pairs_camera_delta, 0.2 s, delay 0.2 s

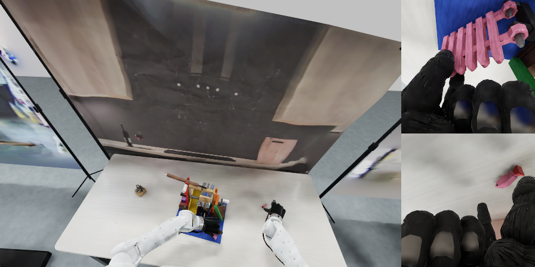R 459 499 1257, -33 13 94, -87 35 -35, 49, tips -15 -111 187, -16 -175 187, -4 -125 121, 9 -127 111, 20 -126 101. L 88 601 1116, 23 94 25, 87 -31 37, 8, tips 10 130 181, 2 158 179, 1 125 124, 13 124 111, 23 124 101. Camera 1274, 1 -71 -71

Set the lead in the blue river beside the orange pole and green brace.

R: position x=+0 y=+0 z=+0 rotation rx=-0.1 ry=+0.0 rz=+0.1 grip=+3 thumb thumb_x=+1 thumb_y=+0 thumb_z=+0 index index_x=+0 index_y=+0 index_z=+0 little little_x=+0 little_y=+0 little_z=+0 | L: position x=+3 y=-1 z=+1 rotation rx=+0.0 ry=-2.0 rz=-2.0 grip=-8 thumb thumb_x=-1 thumb_y=+1 thumb_z=+0 index index_x=+0 index_y=+0 index_z=+0 middle middle_x=+0 middle_y=+0 middle_z=+0 little little_x=+0 little_y=+0 little_z=+0
